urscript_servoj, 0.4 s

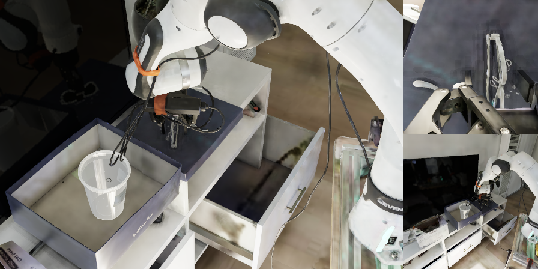R joints -2 52 -26 -107 42 150 26, 520 -298 549, 0 0 -100, 99 14 0, 56. Camera 218 695 1490, 16 -72 -68, -98 -22 0
servoj([-0.0430, 0.9061, -0.4476, -1.8682, 0.7313, 2.6234, 0.4515])
rq_move(90)

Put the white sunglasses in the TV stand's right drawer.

servoj([-0.0433, 0.9047, -0.4453, -1.8715, 0.7337, 2.6272, 0.4441])
rq_move(207)
